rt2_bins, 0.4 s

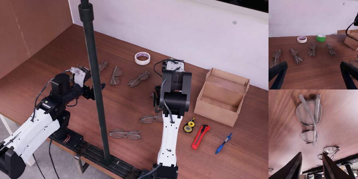R 302 -66 86, -23 26 -94, -78 -62 2, 37. L 231 207 188, 96 -24 -14, -24 -97 7, 94. Camera -430 -374 1021, 60 35 -72, 50 -87 0

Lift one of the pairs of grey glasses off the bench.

0 135 132 128 110 150 124 158 128 128 128 128 128 128 0
